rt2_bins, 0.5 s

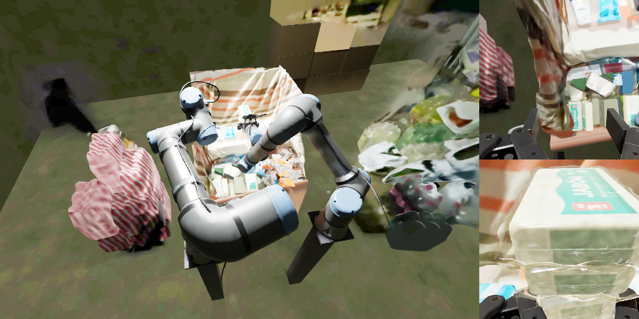R 749 -29 87, 93 3 -38, 3 -100 0, 58. L 407 248 318, 41 -3 -91, -8 -100 -1, 68. Camera -386 208 1004, 66 -12 -74, -17 -99 0

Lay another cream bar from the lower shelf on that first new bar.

0 128 128 128 129 128 129 22 128 128 128 128 128 128 58
